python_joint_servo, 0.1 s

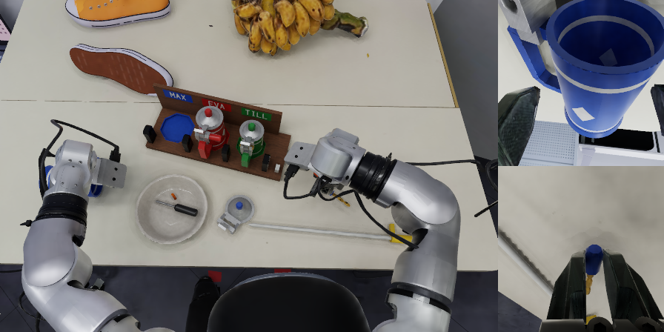R joints -91 -43 77 9 41 88 49, 291 -145 46, -4 -8 -100, 83 -56 1, 13. L joints -70 66 -69 43 26 0 -68, 337 387 51, 14 46 -88, -99 10 -11, 81. Camera 79 30 678, 39 -2 -92, -5 -100 0
right.servo_j([-1.584, -0.748, 1.349, 0.162, 0.709, 1.530, 0.847])
right.gripper.move(0.013)
left.servo_j([-1.223, 1.155, -1.210, 0.748, 0.456, -0.006, -1.179])
left.gripper.move(0.081)

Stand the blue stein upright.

right.servo_j([-1.458, -0.865, 1.051, -0.103, 0.754, 1.578, 0.671])
right.gripper.move(0.000)
left.servo_j([-1.208, 1.093, -1.226, 0.897, 0.463, -0.075, -1.112])
left.gripper.move(0.082)
